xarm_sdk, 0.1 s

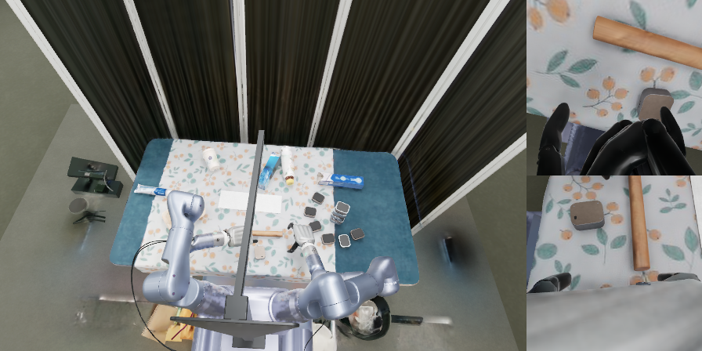R 302 -133 69, -1 64 -77, 100 3 0, 94, tips -17 69 140, -23 150 141, -30 80 93, -38 85 71, -52 85 59. L 272 70 74, -20 -7 -98, 31 -95 0, 95, tips 29 69 136, 38 151 137, 34 78 80, 43 82 63, 56 84 49. Camera -140 -34 1329, 52 3 -86, 7 -100 1
right.set_servo_cartesian([301.6, -132.8, 69.0, 179.6, -39.8, 91.7])
right.set_gripper_position(799)
right.move_thumb(-17.1, 69.0, 139.5)
right.move_index(-22.8, 150.3, 141.1)
right.move_middle(-29.5, 79.9, 93.5)
right.move_ring(-37.7, 84.9, 71.2)
right.move_little(-51.9, 84.8, 58.7)
left.set_servo_cartesian([272.5, 69.8, 73.8, 179.8, 12.2, 18.2])
left.set_gripper_position(803)
left.move_thumb(29.1, 69.2, 136.1)
left.move_index(37.5, 151.2, 137.0)
left.move_middle(34.1, 78.2, 80.1)
left.move_ring(43.4, 81.6, 63.4)
left.move_little(56.1, 83.6, 48.6)

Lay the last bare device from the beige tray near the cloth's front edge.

right.set_servo_cartesian([301.6, -132.8, 69.0, 179.6, -39.8, 91.8])
right.set_gripper_position(850)
right.move_thumb(-17.1, 69.5, 139.3)
right.move_index(-22.9, 149.8, 141.2)
left.set_servo_cartesian([275.8, 82.3, 76.9, 179.6, 13.0, 19.3])
left.set_gripper_position(850)
left.move_thumb(29.0, 69.5, 135.9)
left.move_index(37.6, 150.9, 137.0)
